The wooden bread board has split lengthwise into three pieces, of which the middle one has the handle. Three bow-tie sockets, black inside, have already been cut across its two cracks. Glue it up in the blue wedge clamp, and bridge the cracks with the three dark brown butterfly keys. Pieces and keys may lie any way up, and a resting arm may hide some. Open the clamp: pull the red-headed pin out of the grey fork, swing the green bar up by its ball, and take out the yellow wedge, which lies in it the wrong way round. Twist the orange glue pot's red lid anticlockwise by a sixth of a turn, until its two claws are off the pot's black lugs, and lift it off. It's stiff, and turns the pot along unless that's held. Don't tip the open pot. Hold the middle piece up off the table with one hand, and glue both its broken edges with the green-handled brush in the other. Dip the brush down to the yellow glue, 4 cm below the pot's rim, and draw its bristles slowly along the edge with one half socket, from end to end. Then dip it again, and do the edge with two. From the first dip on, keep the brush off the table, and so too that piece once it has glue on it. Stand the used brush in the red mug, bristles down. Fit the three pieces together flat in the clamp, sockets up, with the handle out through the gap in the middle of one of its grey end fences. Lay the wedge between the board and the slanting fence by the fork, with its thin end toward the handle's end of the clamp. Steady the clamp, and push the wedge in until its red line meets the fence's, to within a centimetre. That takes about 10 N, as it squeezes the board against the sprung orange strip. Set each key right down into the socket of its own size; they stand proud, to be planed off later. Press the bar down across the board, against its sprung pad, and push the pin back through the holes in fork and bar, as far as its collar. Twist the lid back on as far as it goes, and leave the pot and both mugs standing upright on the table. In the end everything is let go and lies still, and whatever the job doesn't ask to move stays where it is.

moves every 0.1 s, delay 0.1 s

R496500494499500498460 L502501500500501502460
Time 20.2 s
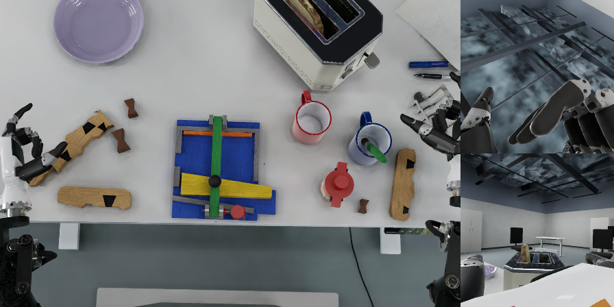C577 R589752336439466571577497564098e583749217 L415774330559456568435524572102e412755216

R492501489497499496460 L505502500500503504460
R485503480495498494472 L508504499500506507460
R479503474494497491488 L511505499500507509460
R482504478496497493500 L509504500500505508460
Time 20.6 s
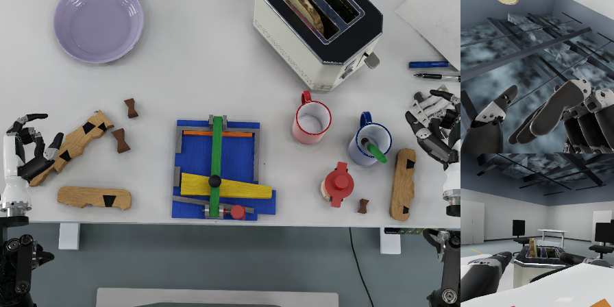C577 R584753330435474572575496566048e584749211 L417775330566461564438519576035e410755216

R483505479496497493500 L509503500500506508479e487495504
R479507477494496492500 L510504500500507509500e485493505
R475506474494495491500 L512505500500507510500
R485505483496497494500 L508503500500504506500
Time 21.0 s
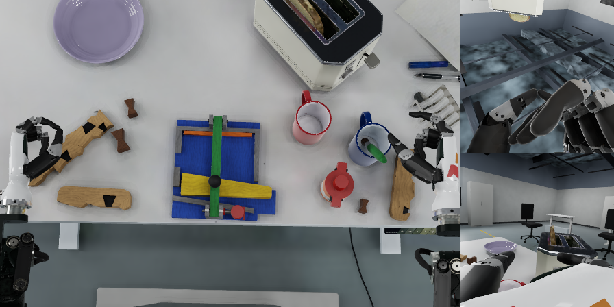C577 R575754321429487570571492570046e585748202 L421777329576470557443511581000e406753218

R484506485496497494500 L507503500500505506500
R477509481495496492500 L510505499500507509500
R473510477494494492500 L511504500500507510500
R484507486496496495500 L507502500500504506500
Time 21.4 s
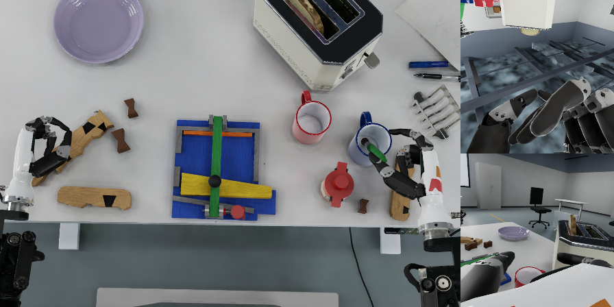C577 R566757314425499566566490575046e586746195 L425779329583479551449505586000e404752220

R483507488496496495500 L507503500500505506500
R476511484495495492500 L511505500500507509500
R472512481495493492500 L512504500500507510500
R482508488496496495500 L507502500500504506500
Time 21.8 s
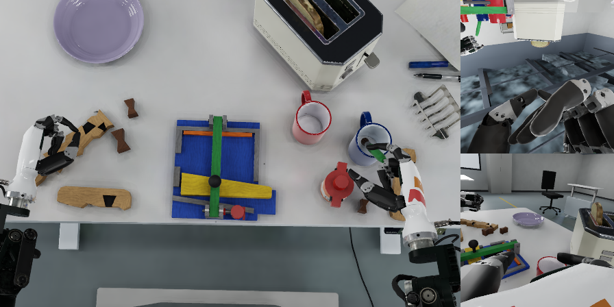C577 R558761308421511560559490580046e587744192 L429781329589488543456500590000e402751222

R482510489496495495500 L507502500500505506500
R475513487496493493500 L510504500500507509500
R471516485495492493500 L511504500500507510500
R482509490497495496500 L507503500500504506500
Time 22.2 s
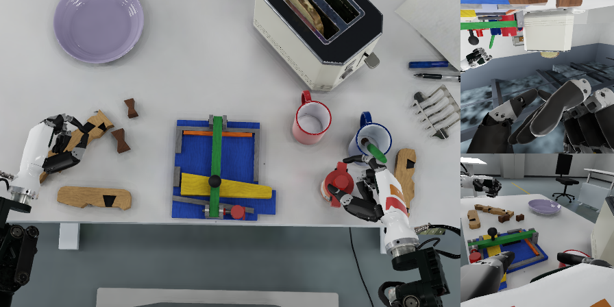C577 R548767303418522552551490585046e587744191 L433782328593499536464495593000e400749223

R482509492498495496500 L508502500501505506500
R475515490496493493500 L510504500500507509500
R470516489495491493500 L511504500500507510500
R480508494498494497500 L508502500500505506500
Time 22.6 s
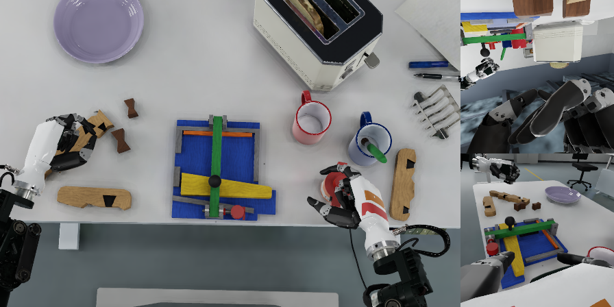C577 R539772299416532543543491590046e587744193 L437784328596509528473492596000e398748226

R481510495498494497500 L508502500500505506500
R475516492497492494500 L510504500500506509500
R470518491497491494500 L512503500500507510500
R481511495498494497500 L508501500501505506500
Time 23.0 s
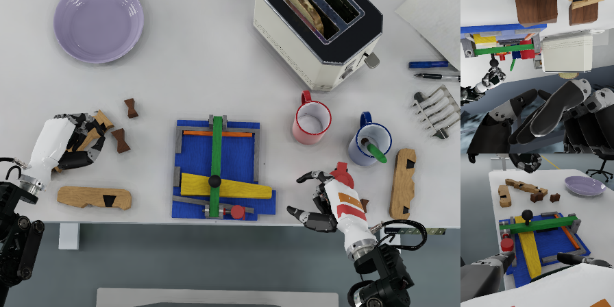C577 R529778296414540532532492594045e586746197 L440786327596520520482489598000e397747228

R482512496498494496500 L508502500501505506500
R476518495497492494500 L510505499500507509500
R470519494497490495500 L512504500500507510500
R481511497498494497500 L508501501500504506500
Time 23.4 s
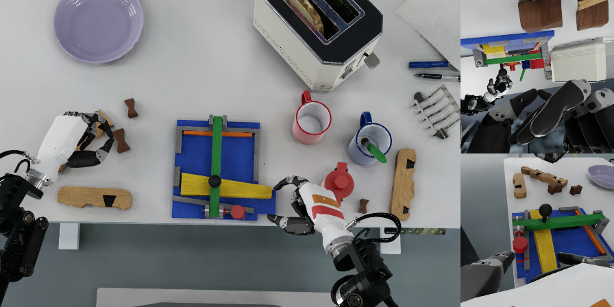C577 R520785294414547521521494598045e584749202 L444788327594531512492487599000e396745231

R482512497498494497500 L510502500500506507500
R476518496498491495500e485510512 L513506499500509512500
R478515497499493496500e484509509 L512503500500507509500
R483509498499495498500 L513503500500508510500
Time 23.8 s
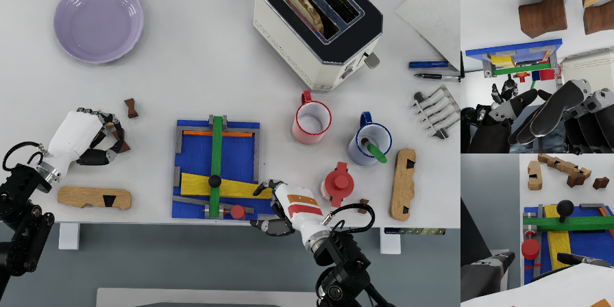C577 R512791292416553511510496599045e580752207 L449790326590543503503487599000e396744234

R486509498499495498500 L516506499500511514500
R492505500500497499500 L519505500501512515500
R497502500 L519506500501511515500
Re494503497 L519506500500511515500
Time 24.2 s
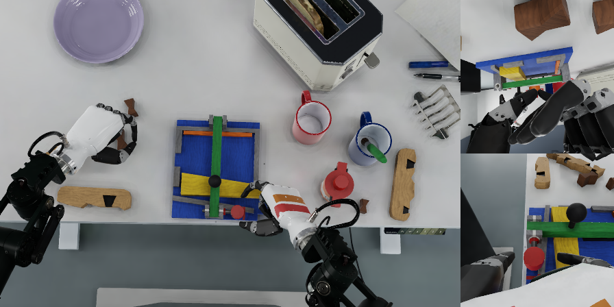C577 R507794292416554506505497600045e577753209 L455793326579560491520489597000e397741240

Re493503496 L520505499500512515500
L520505500501512515500
L521505500501512515500
L520506500500511515500
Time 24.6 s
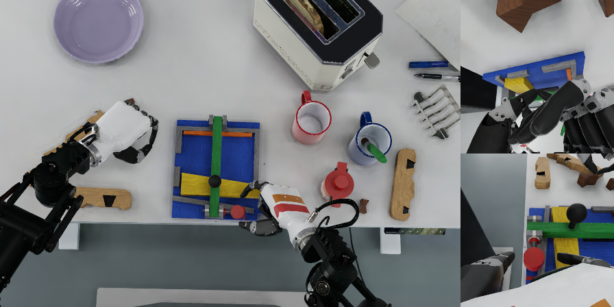C577 R507794292416554506505497600045e576754209 L463796325561577479538495592000e400738248

L519506500500511515500
L519507500500511515500e515482528
L519507500500511515500e517479529
L516508501501511515500
